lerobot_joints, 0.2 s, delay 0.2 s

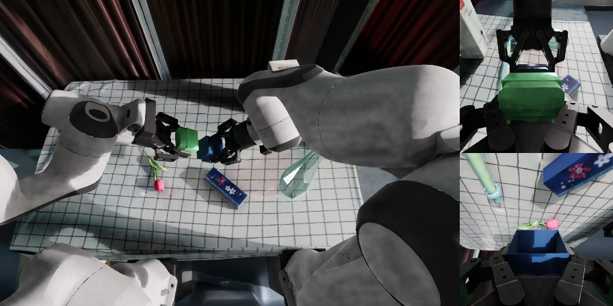R joints 33 -3 -13 -152 81 132 -5, 367 21 166, -2 78 -63, -100 -4 -1, 59. L joints -31 -23 30 -159 -52 131 78, 363 98 227, 3 -74 -67, -100 -4 0, 59. Camera 37 -19 868, 41 -1 -91, -5 -100 -1
{"right_j1.pos": 32.7, "right_j2.pos": -3.0, "right_j3.pos": -13.1, "right_j4.pos": -152.1, "right_j5.pos": 81.1, "right_j6.pos": 132.0, "right_j7.pos": -5.1, "right_grip.pos": 70, "left_j1.pos": -31.3, "left_j2.pos": -22.6, "left_j3.pos": 29.9, "left_j4.pos": -159.1, "left_j5.pos": -52.0, "left_j6.pos": 130.6, "left_j7.pos": 78.0, "left_grip.pos": 70}

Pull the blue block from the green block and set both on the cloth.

{"right_j1.pos": 31.5, "right_j2.pos": -8.5, "right_j3.pos": -11.7, "right_j4.pos": -156.3, "right_j5.pos": 63.3, "right_j6.pos": 142.7, "right_j7.pos": 9.3, "right_grip.pos": 23, "left_j1.pos": -29.9, "left_j2.pos": -23.5, "left_j3.pos": 24.1, "left_j4.pos": -164.8, "left_j5.pos": -42.6, "left_j6.pos": 141.0, "left_j7.pos": 70.2, "left_grip.pos": 23}
